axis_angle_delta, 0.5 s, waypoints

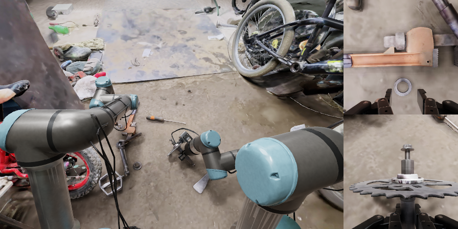R 420 -11 40, 31 31 -90, 70 -71 -1, 23. L 665 371 56, -1 0 -100, -97 25 1, 45. Camera -69 79 925, 66 -4 -75, -7 -100 0

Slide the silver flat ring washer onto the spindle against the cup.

right position: 0.0 0.0 0.0; rotation: 0.29 -0.81 0.50 0.1; gripper: 0.0
left position: 0.2 0.0 -4.5; rotation: -0.81 0.06 0.59 0.4; gripper: 4.4
